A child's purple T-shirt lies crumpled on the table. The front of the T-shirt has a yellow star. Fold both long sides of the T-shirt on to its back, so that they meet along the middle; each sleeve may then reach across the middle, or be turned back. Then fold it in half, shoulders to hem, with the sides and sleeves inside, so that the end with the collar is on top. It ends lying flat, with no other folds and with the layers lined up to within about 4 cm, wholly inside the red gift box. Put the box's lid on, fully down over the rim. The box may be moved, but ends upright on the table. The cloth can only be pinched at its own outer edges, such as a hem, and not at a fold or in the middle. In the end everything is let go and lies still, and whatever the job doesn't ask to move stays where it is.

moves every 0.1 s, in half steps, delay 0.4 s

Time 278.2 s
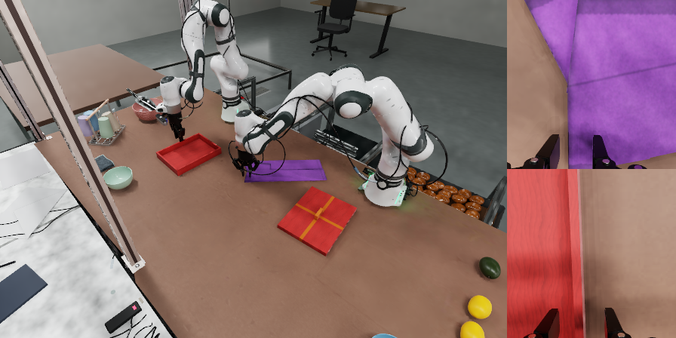C540 R393730591499600500432499574041e447577646 L491737519503600503598498482031e583606481

R498536480
R498534480 L498496498
R498530482 L500496496
R496526481 L502498498
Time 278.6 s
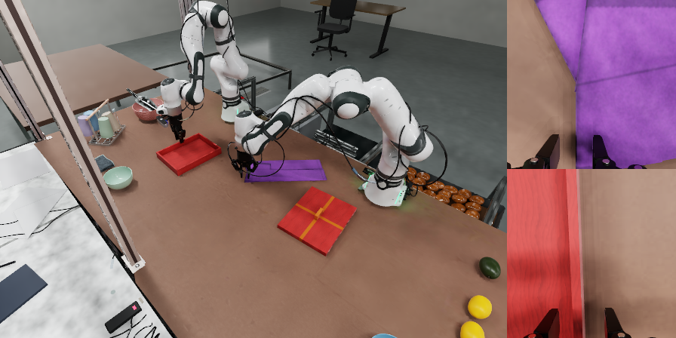C540 R393733591499600500432499574041e445578644 L489740519500600500598500483031e582607482

R496522481 L504498498
R496520481 L504498498
R498520482 L504498498
R498520484 L504498498
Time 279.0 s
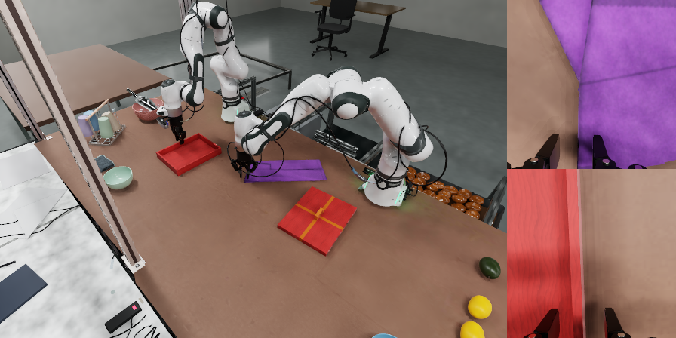C540 R393735591499600500432499574041e444579642 L489740519500600500599500483031e581607482

R499516490 L504498498
R498510496 L504498498
L504498498
R500496502 L504498498
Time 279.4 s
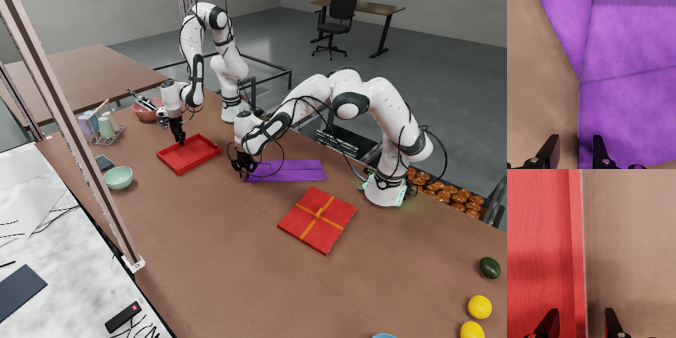C540 R393736589499600499432500574041e444579641 L489740519500600500599500483031e581607482

R502492502 L504498498
R502492502 L504498498
R502492502 L504498498
R502492502
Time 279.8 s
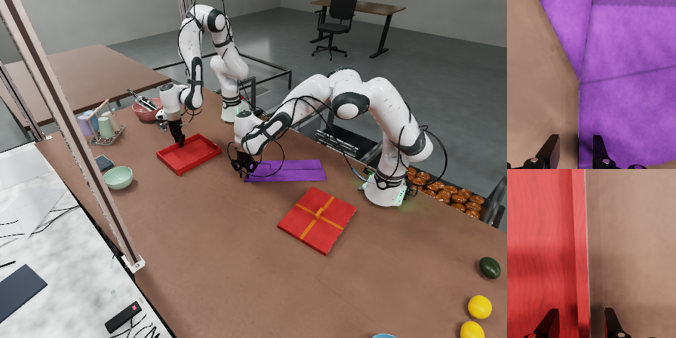C540 R392738588500600500432500574041e442581638 L489740519500600500599500483031e581607482

R502492502
R502492502
R504492502
R504494504
R504496504
R505498507
R505500507
R505500507
R503500506
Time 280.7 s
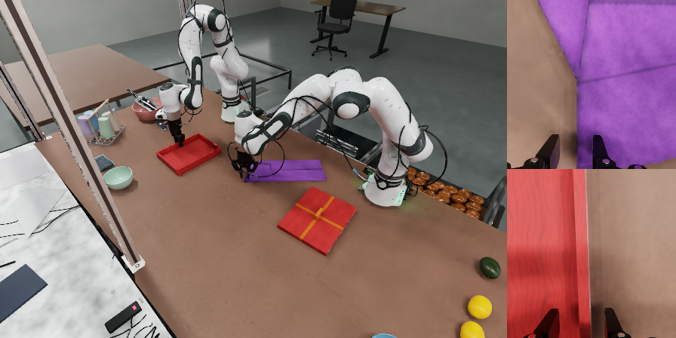C540 R392737587500600500432500574041e442581639 L489739518500600500599500483031e582607482

R504500504
hold
hold
hold
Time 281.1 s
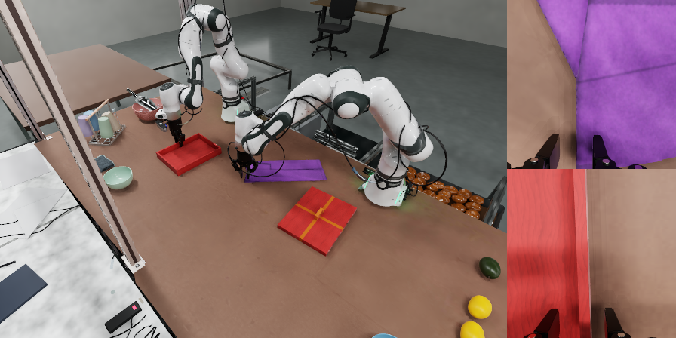C540 R392737588500600500432500574041e442581639 L489739518500600500599500483031e582607482

hold
hold
R498500500500500500460 L500500502500500500470
R498500500500500500460 L500500502500500500470
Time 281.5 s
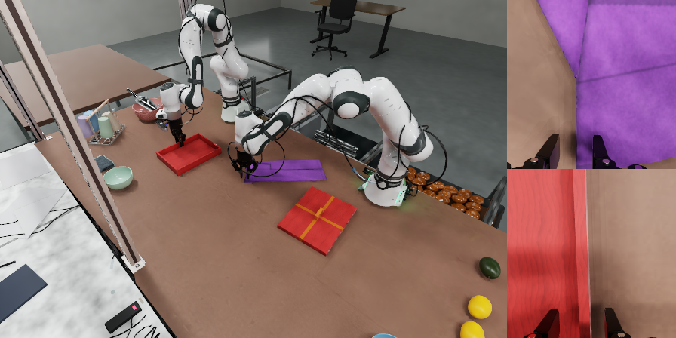C540 R393737588500600500432500574041e442580639 L489739518500600500599500483031e582607482

R498500500500500500462 L500502502500500500472
R498500500500500500479 L498502500500500500489
R498500498500500500492 L498502500500500500489
R498500498500500500492 L498502500500500500489
R498500498500500500492
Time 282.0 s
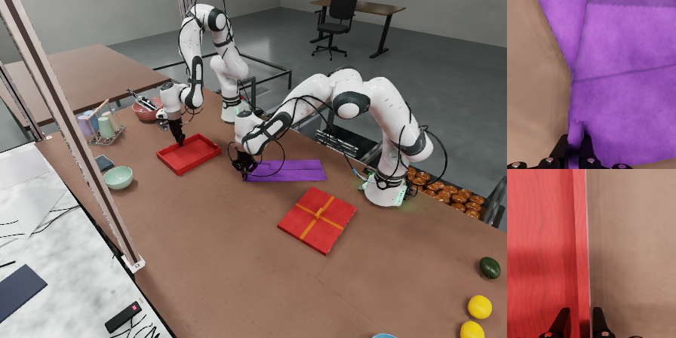C540 R393737588500600500432500574015e443580639 L489739519500600500599500483012e582607482

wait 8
L502492500
L506482501498500500490
L518456504492500501490
L530428505488500501490
L536422504486498500490
L548408503484498500490
L556402500482498502490
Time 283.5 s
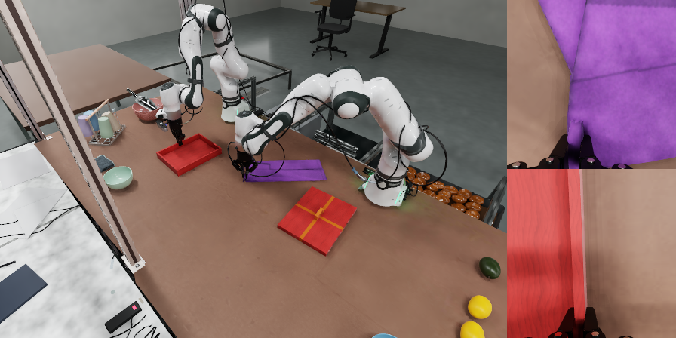C540 R393737588500600500432500574009e443580639 L489739519500600500598500483012e583606482

L561402499482496502490
R502494498 L569402496482494502490
R504486498 L573404496484494502490
R506482499 L575410494484492502490
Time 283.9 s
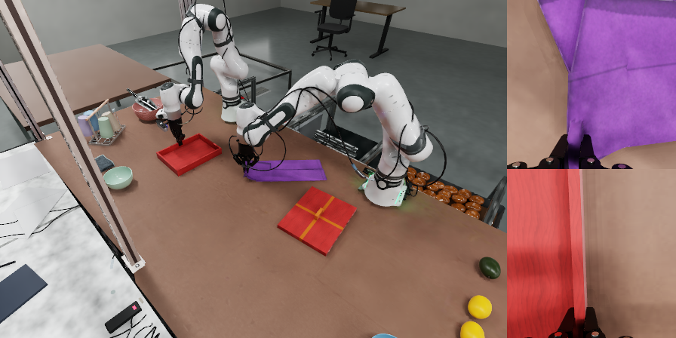C540 R393737588500600500432500574009e443580639 L491730521499600496599500483012e586601484

R524474499500504500492 L581412493486492502490
R541470497500510500492 L585414494487490505490
R557466496500512502492 L587416494487488505490
R583472497500518502491 L591420494489488505490
